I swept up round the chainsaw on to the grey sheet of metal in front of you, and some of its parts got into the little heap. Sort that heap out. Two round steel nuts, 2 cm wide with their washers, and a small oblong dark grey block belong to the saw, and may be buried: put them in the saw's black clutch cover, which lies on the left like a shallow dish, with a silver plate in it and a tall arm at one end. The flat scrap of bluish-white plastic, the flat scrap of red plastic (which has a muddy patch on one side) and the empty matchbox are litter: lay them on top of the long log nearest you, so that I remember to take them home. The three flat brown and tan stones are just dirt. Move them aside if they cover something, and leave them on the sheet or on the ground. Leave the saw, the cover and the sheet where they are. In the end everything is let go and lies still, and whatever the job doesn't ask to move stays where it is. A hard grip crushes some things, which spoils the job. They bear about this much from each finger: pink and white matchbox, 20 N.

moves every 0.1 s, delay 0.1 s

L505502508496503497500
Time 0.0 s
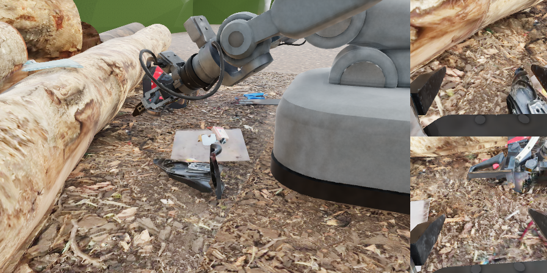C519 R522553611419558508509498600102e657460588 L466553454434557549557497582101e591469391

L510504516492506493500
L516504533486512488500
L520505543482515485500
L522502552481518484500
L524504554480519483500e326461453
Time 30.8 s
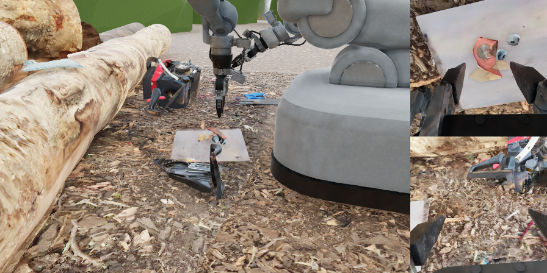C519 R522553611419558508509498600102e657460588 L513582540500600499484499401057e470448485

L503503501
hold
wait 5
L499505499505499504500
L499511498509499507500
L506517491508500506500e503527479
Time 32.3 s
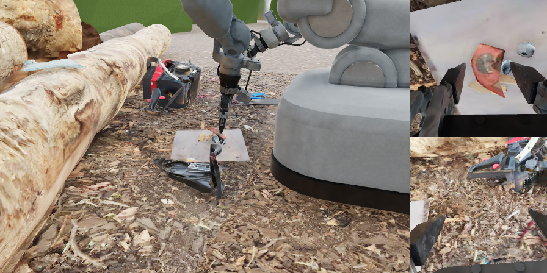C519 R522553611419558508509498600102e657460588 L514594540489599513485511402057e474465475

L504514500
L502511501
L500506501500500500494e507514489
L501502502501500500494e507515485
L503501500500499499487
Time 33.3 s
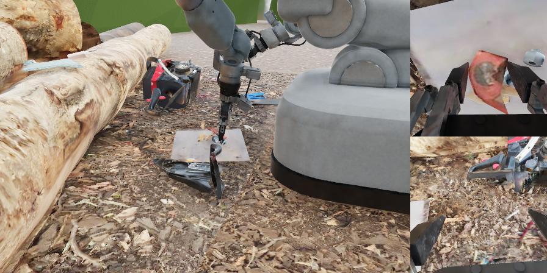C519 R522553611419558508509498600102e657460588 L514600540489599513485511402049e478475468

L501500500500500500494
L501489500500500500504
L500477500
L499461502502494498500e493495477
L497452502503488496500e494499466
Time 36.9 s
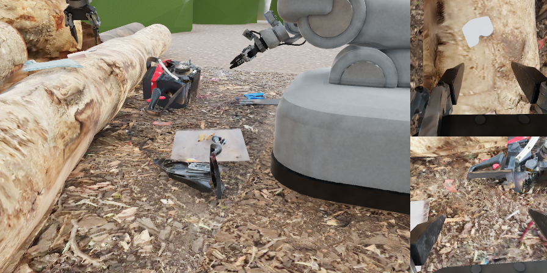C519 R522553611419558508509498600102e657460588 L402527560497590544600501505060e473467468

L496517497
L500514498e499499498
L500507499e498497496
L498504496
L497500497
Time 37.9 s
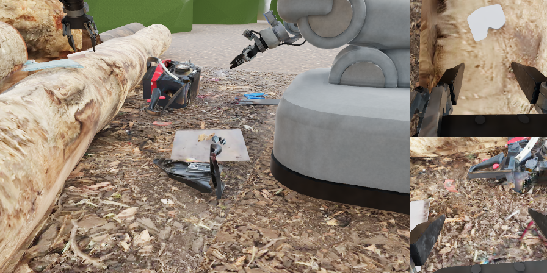C519 R522553611419558508509498600102e657460588 L401533560498590544600500506060e472465469

hold
hold
Le494490491
Le487478485
L497502495e485471484
L497503494497500501500e485468487
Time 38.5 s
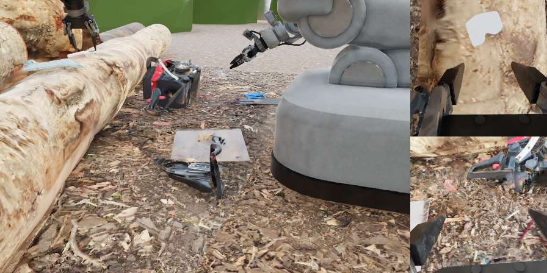C519 R522553611419558508509498600102e657460588 L402532562499589546600498506060e470461466

L492503490497499503500e486463489
L483502484497497505500e486458489
L483502484497497504500e486453494
L489503488497498503500e487446501
L492503491498498501500e488438506
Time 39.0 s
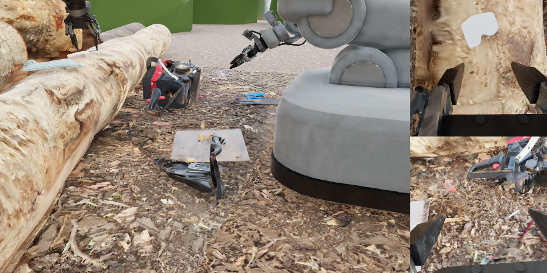C519 R522553611419558508509498600102e657460588 L403532562499589545600499504060e465451464

L490503489498497501500e489429512
L488503488498496501500e490421520
L486502487498496501500e493413528
L484502484498495502500e496407537
L480502481498494502500e497411535
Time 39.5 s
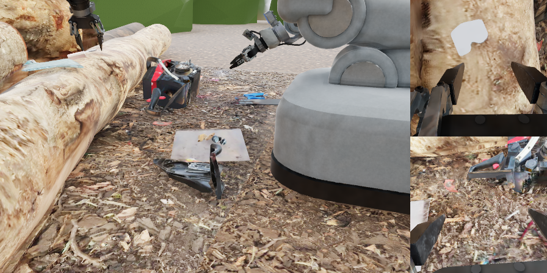C519 R522553611419558508509498600102e657460588 L407532565502589545600498500060e464445465

L476501478498493502500e498415533
L473501476498492503500e498419531
L470500474498491503500e499423528
L467499472498490503500e499428526
L464498470498489504500e500432524
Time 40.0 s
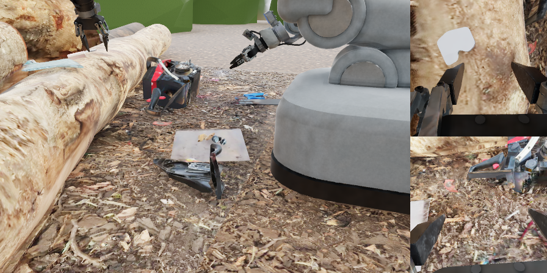C519 R522553611419558508509498600102e657460588 L410533567505589545600496497060e464440468

L462498469498489504500e500436522
L460498468498488504500e500440520
L458497467498488505500e501445518
L457497466498488505500e501449515
L456497466498487505500e501454513
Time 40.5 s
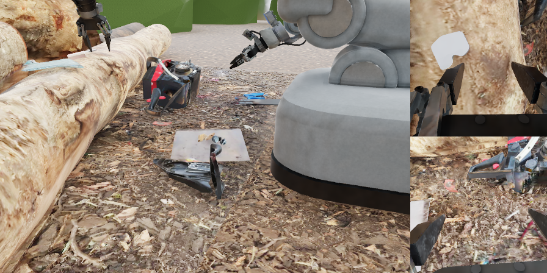C519 R522553611419558508509498600102e657460588 L412533568506589545600496495060e463434471

L456497466498487505500e501458511
L456497466498488505500e501463509
L456497466498488505500
L457497466498488505500
L465498471498489504500e501476504
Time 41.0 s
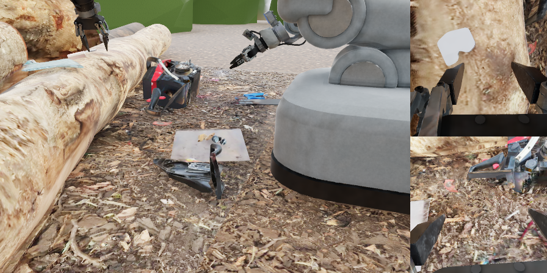C519 R522553611419558508509498600102e657460588 L409533566504589545600497498060e463429473

L473498479499491503500e501477508
L474498480498492503500
L471498477498492503500
L471497478499491503500e500485500
L480498484500493502500e500487500
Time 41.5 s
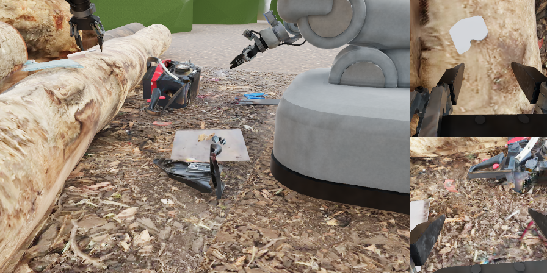C519 R522553611419558508509498600102e657460588 L405533563500590544600499502060e463426474

L490500489500496500500
L496501495
L496500497
hold
hold
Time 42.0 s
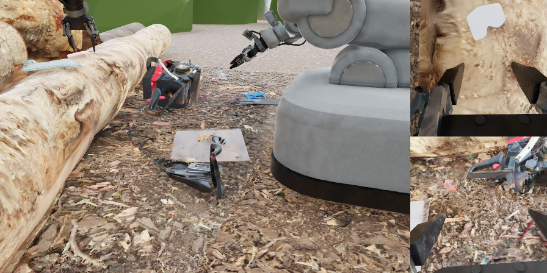C519 R522553611419558508509498600102e657460588 L401533560498590544600500506060e463424473

hold
hold
hold
hold
R490503496500499498500 L500488501
R481506492500498496500 L500476501
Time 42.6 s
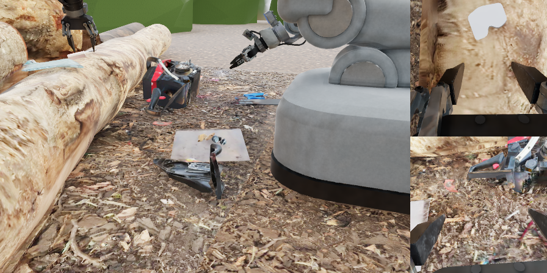C519 R521554611420560508509498600102e655462589 L401532560498590544600500506060e463421470

R470506488500497496500 L510468496501495501500
R467507487500496496500 L522467491503489501500
R465507486500496495500 L550482484504488500500
R465508487500496495500 L571497481504488499500
R464507486500496495500 L583508477503489497500
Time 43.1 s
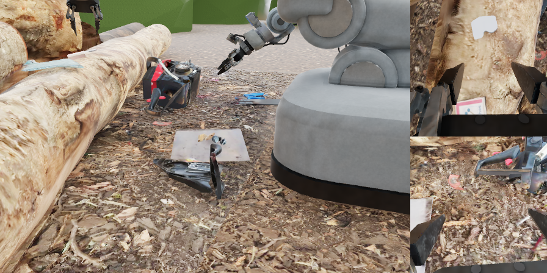C519 R506559605426567503503498600102e645472596 L412520553484587546596503528060e463408453

R465508488500497495500 L583508479503489498500
R465508488500497495500 L579511481504489499500e506497466
R466510488500496495500 L578517481504489499500e504504477
R466511488500496495500e460518517 L574527479500488498500
R466512488500496494500e458516518 L573533480498486496500
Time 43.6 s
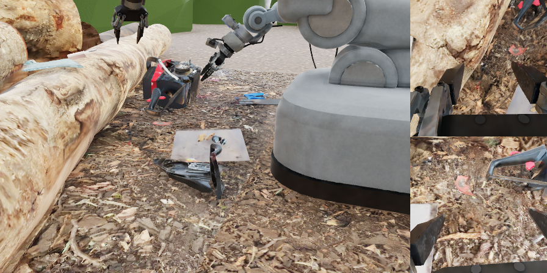C519 R492564599433574500497498600102e630483600 L442526543473585546588502548060e465408437

R467513488501496494491 L571538485497486494500
R467512489501497495491 L568540488497487494500
R468514489500497495485e457512511 L563543489497487495500
R467515489500497495490e451499525 L564546489497488495500
R469517492501496494485 L562546490497488495500
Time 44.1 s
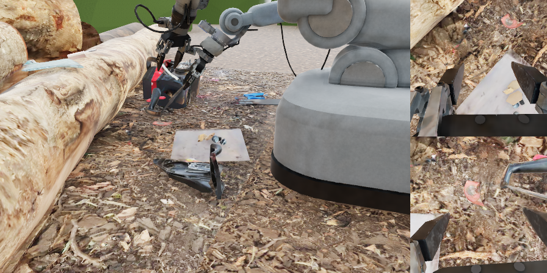C519 R475571592442581495491499600087e607490607 L475547535467589532569500572060e463428448

R470518491501496494490 L561546489497487494500
R470518493501496494485 L559546490497487495500
R470518492501496494489e444489516 L557546489497486496500
R473519494502497494488 L552542490497487495500
R476520496502497495492 L546538490497487495500e524557509
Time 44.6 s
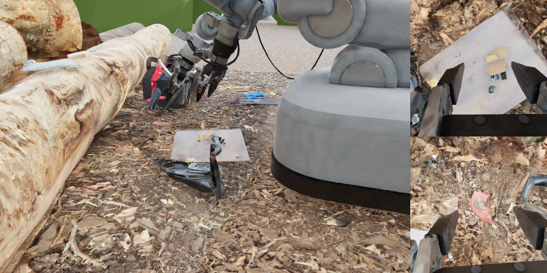C519 R460580587451587492485500599068e582487616 L503569529467592520550499587060e467454463

R485519497501497496495 L533534493498490497500e523551499
R491517501500498496500e474492503 L528533495499494497500
R497510502e482488508 L515526497499495499500
R498503504 L509521498499496499500e515526491
R500501502 L504512499e510518489
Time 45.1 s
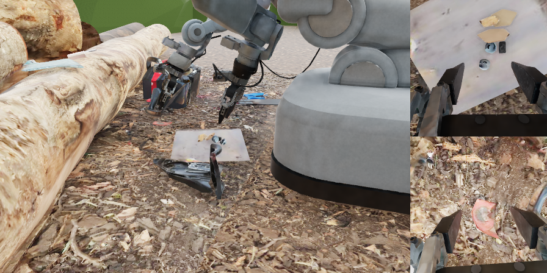C519 R456587585455589491482501598064e570485617 L514582527468594514540500592060e475472465

L502505497
hold
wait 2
R500509499500500497500
R501519498500499493500
R501523497500499493500
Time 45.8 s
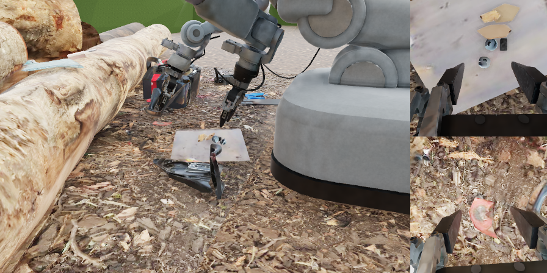C519 R456590585460591491481502598064e567484616 L514584527468594513538500592060e477475462

R500523500500500495500e478495498
R501521501e482493500
R501518504
R501514502
R501512499
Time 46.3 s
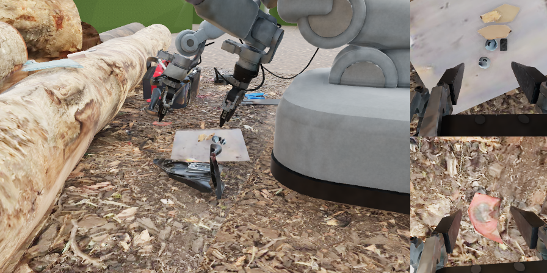C519 R456599585463593491481503598064e560484614 L514584527468594513538500592060e477475462

R501507499e493495502
R502503500e495494504
R500500502
hold
hold
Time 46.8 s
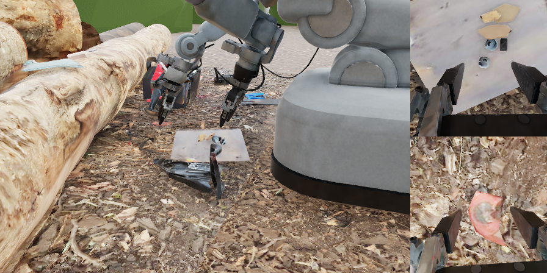C519 R456601585464593490481503598064e557483614 L514584527468594513538500592060e477475462

R501502500
R501503500
R501504500
R501504499e493493503
R501504498e491491504
R500500500500500500500
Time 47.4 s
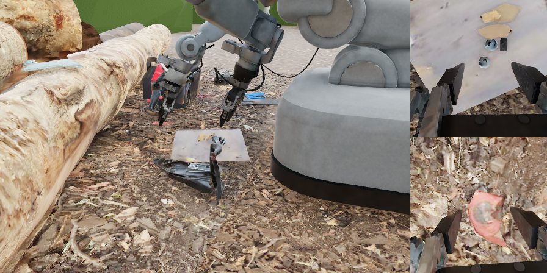C519 R456602585463593490482503598064e556482614 L514584527468594513538500592060e477475462

R500500500
hold
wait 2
R501502499500500500495
R502504499500500500495
R502503499
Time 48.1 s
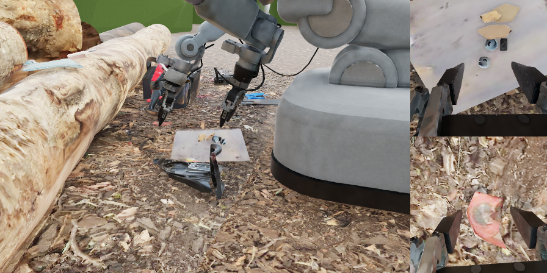C519 R456602585463592491482503598062e555481615 L514584527468594513538500592060e477475462

R503503499e497497501
R503503498e497497501
R504504499
R504503499
R504503499
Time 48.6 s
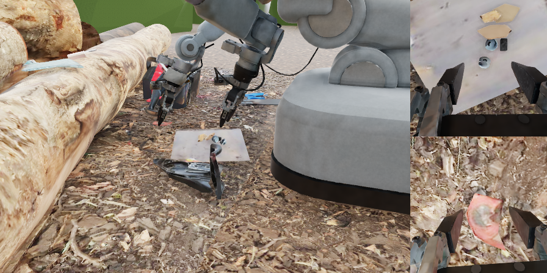C519 R455602585463592491482503598060e554480615 L514584527468594513538500592060e477475462

R504503499
R503503499
R503503499
R504503499
R504502499501500499500
R504500500503500499500
R503500499502499499493
R501500498500499500493e494493503
R500500499500500500486e494493503
R501501501501500500486
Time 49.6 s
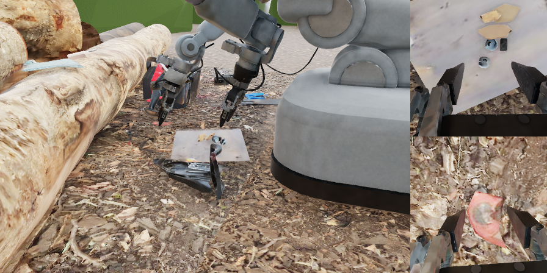C519 R456602585463593492482501598051e553479616 L514584527468594513538500592060e477475462

R501501500500500500486
R502501499500500500486
R502501499500500500493
R502501499500499500493
R502501499500499500493
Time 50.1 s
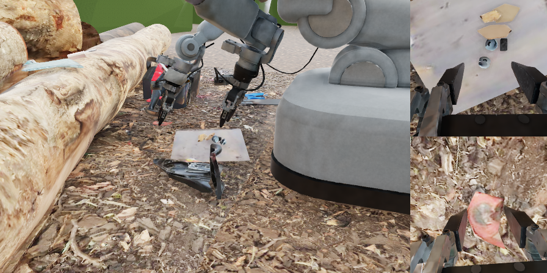C519 R456602585463593493482500598049e553478616 L514584527468594513538500592060e477475462

R502501499
R502501499
hold
R501492499
R501483499
R499473498
R496467497500499501490
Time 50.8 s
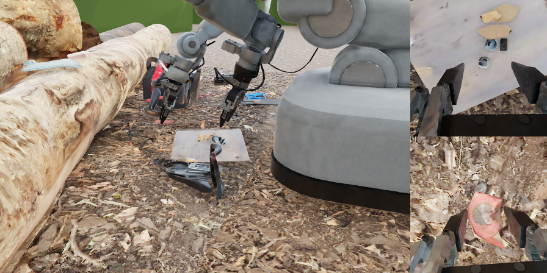C519 R458598585464593493481500598049e554475619 L514584527468594513538500592060e477475462

R496456494499496502490e502472520
R497446493499495503490e503465524
R496440494500494503490
R497440489499494503490
R493439487499494504490
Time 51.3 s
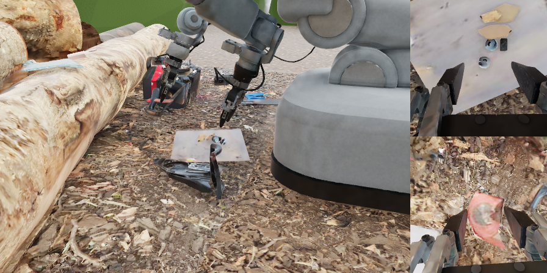C519 R458577583463592489475501597049e557463627 L514584527468594513538500592060e477476462

R490439487499494504490e500468514
R486439485499494504490e490459512
R485440487501493503490
R484442487501493503490
R482442487500494503490
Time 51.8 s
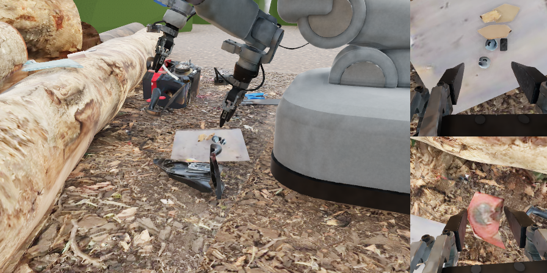C519 R453546575460590483464502593049e553444633 L514584527468594513538500592060e477476462

R477446486500493503490e478451499
R470449484500492504490
R460458484502491502490
R455467484503491498490e448447470
R447477486505490497490e442453459
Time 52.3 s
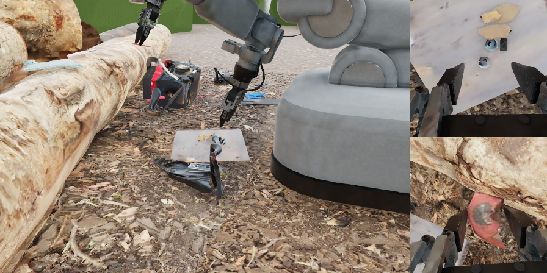C519 R441526566462590477452503588049e541426629 L514584527468594513538500592060e477476462

R442485492505491498490
R442494492505492498490
R442498492504492497490e450491442
R445499492504492497490e454498438
R447498498505493498490
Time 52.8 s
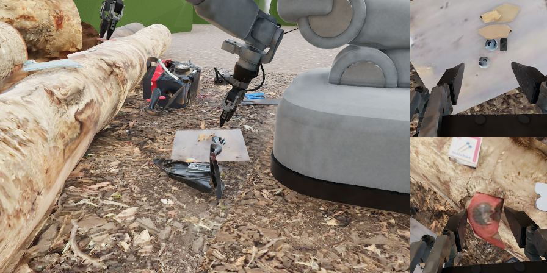C519 R416522555474593475436502577049e514415604 L514584527468594513538500592060e477476462

R458507500503497500490
R467516501
R484521504
R493519503
R498510502
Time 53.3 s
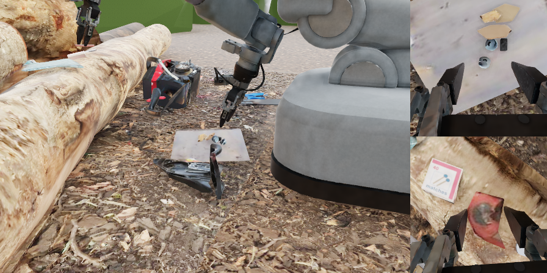C519 R400528554475594477433500574049e503423585 L514584527468594513538500592060e477476462

R500503500
hold
hold
R498498500
R498498500
hold
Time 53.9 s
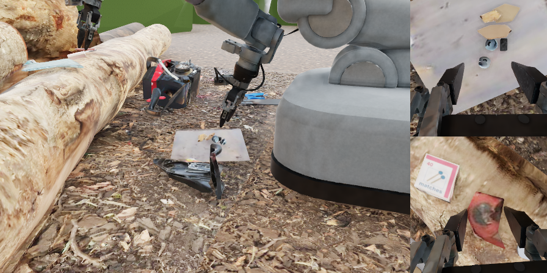C519 R400530554475594477433500574049e502425584 L514584527468594513538500592060e477476462

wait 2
R500503500
R499506500
R499509500
R500510500
R501507501500500499514
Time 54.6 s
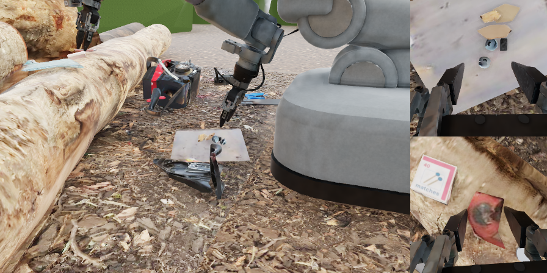C519 R399531554475594477433500574049e502426584 L514584527468594513538500592060e477476462

R501503501500500499512
R500501501500500500509
R501502501
R501502501
hold
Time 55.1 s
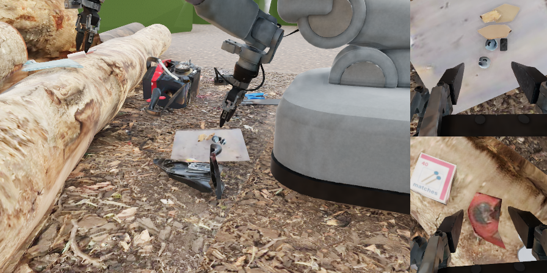C519 R400532554475594477433500574059e502426584 L514584527468594513538500592060e477476462

hold
R501491500
R501480501
R510469506499502503500
R520465511498505505500
R540474519495507507505
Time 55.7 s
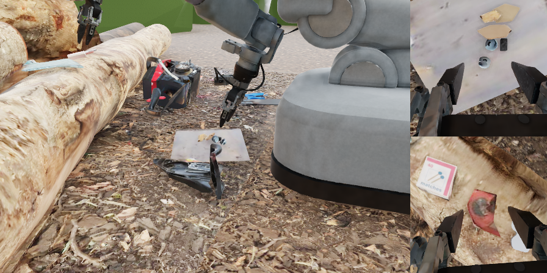C519 R403523560470593478437498577059e509419595 L514584527468594513538500592060e477476462

R552484520493508510505
R561493524493508509507e564482568
R561493521493507509505e564486554
R559493525494507509507
R560495530494509508505
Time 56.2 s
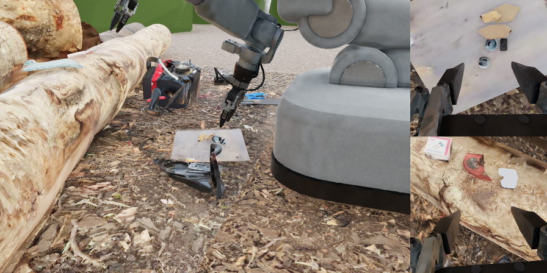C519 R428517576450583475451496587068e539411625 L514584527468594513538500592060e477476462

R559495528494508509506
R558494528494508509500
R556495528494509508507
R553494527494509509505e585523513
R545495522495507508505e575523505
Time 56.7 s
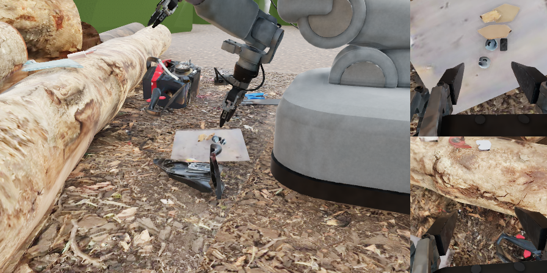C519 R455514593433571478467498594076e577416639 L514584527468594513538500592060e477476462

R538497518496506506500
R525496511497504504500
R517498508498503503500
R507497503
R503499500
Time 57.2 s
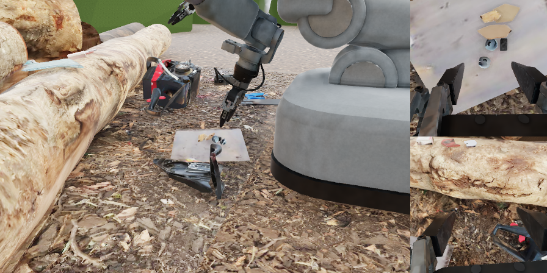C519 R467513600426565480474500597079e599422640 L514584527468594513538500592060e477476462

R500499498
hold
hold
L499511500500506500480
L498521500500511500480
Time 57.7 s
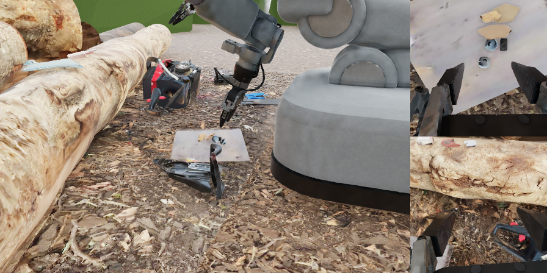C519 R467513600426564480474500596079e600423639 L515585527469594514540500592057e478476462

L496527496499509501479
L496526496500506501489e509513489
L499523498500504500494e511516487
L500520497
L499515501
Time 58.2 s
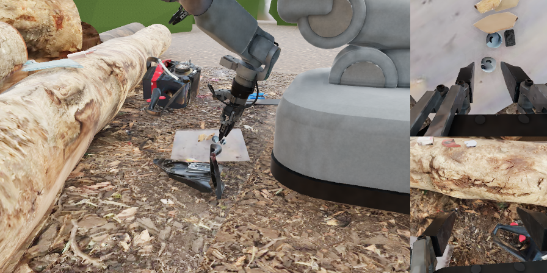C519 R467512600426564480474500596079e600423639 L514596526471594517551500586033e480480458

L499512501
L501507502500500500473e508509494
L501503501500500500473e507509492
L501501500500499500482
L500500500500500500486
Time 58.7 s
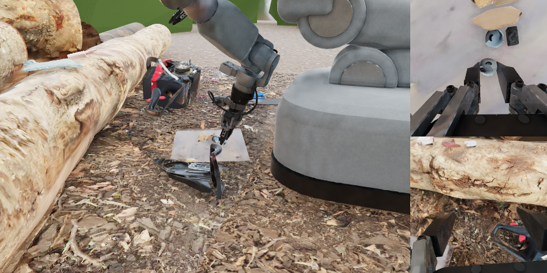C519 R467512600426564480474500596079e600423639 L514600527470594518551500586020e483483456

L500500500500500500486
L500500500500500500486
L500489500
L500478500
L498463499501504500490
L496454497501509500490
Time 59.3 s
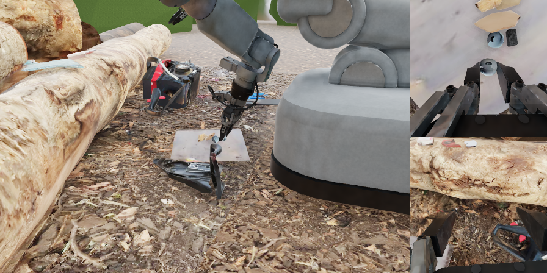C519 R467512600426564480474500596079e600423639 L513593526471594518552500585020e479478452

L480466477500516500490
L466481459500520500490
L455493443499518501490
L457496445500517500490
L456498443499516500490
